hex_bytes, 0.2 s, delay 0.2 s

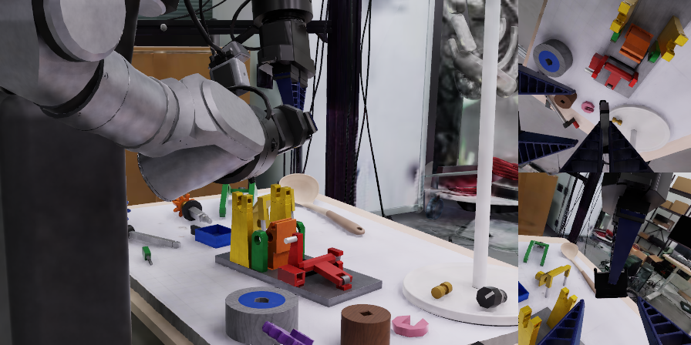R 37 164 1026, 29 5 96, 87 -43 -24, 55. L 50 157 1070, 5 95 -32, 39 28 88, 8. Camera 385, 0 21 98, 100 0 0

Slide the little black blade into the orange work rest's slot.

7FF803808800800800768800800800800800800FFF
